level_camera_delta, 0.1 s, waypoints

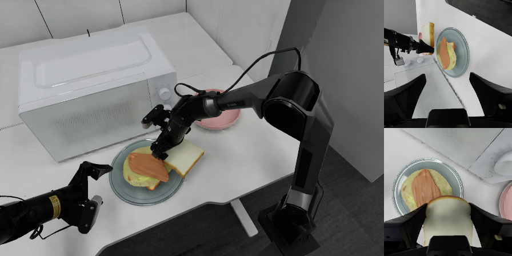R -76 639 454, -28 94 19, 57 0 82, 89. L -234 594 292, 44 63 64, -34 78 -53, 99. Camera 727, 0 77 64, 100 0 0

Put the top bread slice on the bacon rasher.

R468505495499502501499 L500500500500500500501
